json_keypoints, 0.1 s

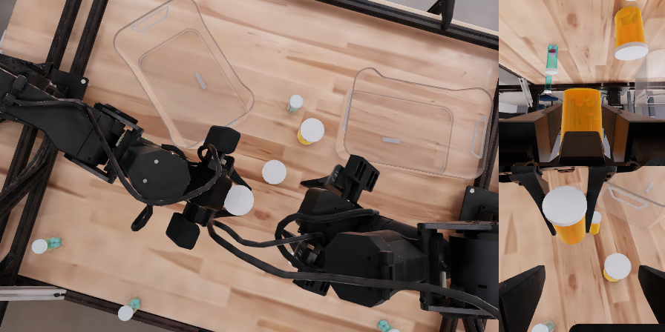R -73 -53 222, 7 62 -78, 98 -18 -5, 69. L -85 32 152, -10 -81 -57, 99 -12 -1, 39. Camera -69 23 726, 7 2 -100, 27 -96 1
{"right": {"points": [-82.1, -127.9, 315.5, -117.0, -45.1, 224.4, -29.8, -60.8, 219.9]}, "left": {"points": [-73.4, 130.0, 220.5, -55.8, 28.9, 151.6, -114.8, 35.7, 152.1]}}

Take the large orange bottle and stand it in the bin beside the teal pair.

{"right": {"points": [-92.2, -88.8, 321.2, -125.1, -18.3, 219.8, -38.6, -33.6, 219.1]}, "left": {"points": [-63.1, 100.7, 220.1, -70.2, 1.9, 151.6, -89.9, 5.3, 151.6]}}
